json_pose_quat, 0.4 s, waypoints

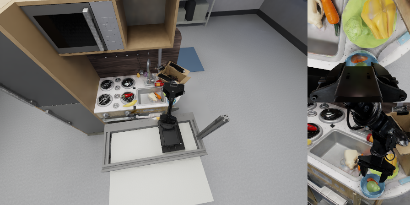R 233 -81 121, -2 2 -100, 15 -99 -2, 42. Camera -272 124 926, 51 -6 -86, -14 -99 -1
{"arm": {"position": [0.233, -0.081, 0.121], "rotation": [0.009, -0.997, -0.075, 0.010], "gripper": 0.042}}

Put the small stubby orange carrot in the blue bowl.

{"arm": {"position": [0.300, 0.066, 0.143], "rotation": [0.007, -0.998, -0.070, -0.007]}}
